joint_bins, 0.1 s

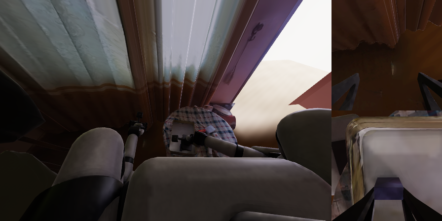R joints -9 42 -57 -113 -20 51 -41, 353 -63 40, 3 26 -97, 99 -15 -1, 38. L joints 17 16 2 -109 -4 42 -3, 529 283 78, 71 14 -69, -3 -97 -22, 89. Torso joints 508. Base. Camera 65 61 722, 70 0 -72, 0 -100 0

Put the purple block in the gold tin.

128 128 128 128 128 128 128 143 128 128 128 128 128 128 128 254 128 128 128 128
